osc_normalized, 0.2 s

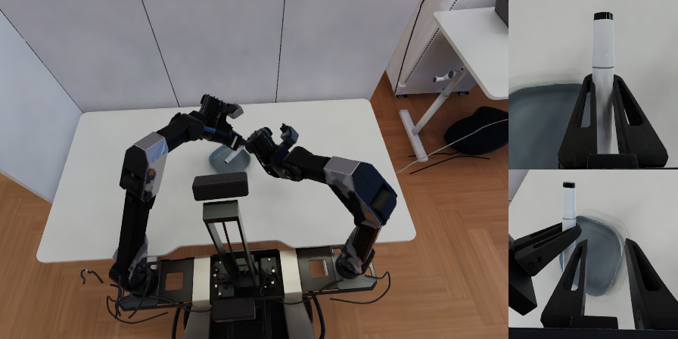R 330 -82 136, 72 14 -68, -43 -68 -60, 32. L 384 -27 106, 16 -72 -68, -77 -52 37, 15. Camera -160 -29 886, 49 -2 -87, -6 -100 -1

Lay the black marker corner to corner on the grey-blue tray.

[-0.043, -0.017, -0.033, -0.039, 0.052, -0.082, 0.35, -0.026, 0.013, -0.023, 0.058, -0.120, -0.174, 1.00]
